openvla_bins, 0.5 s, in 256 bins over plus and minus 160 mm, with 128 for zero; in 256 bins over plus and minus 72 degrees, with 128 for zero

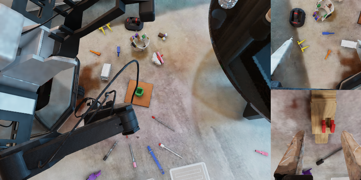R -178 177 920, 1 34 94, 99 -15 4, 51. L -165 -418 735, 58 24 78, 2 95 -31, 101. Camera 987, 0 -33 -94

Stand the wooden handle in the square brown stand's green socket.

131 133 138 129 127 127 126 128 128 128 128 128 128 255
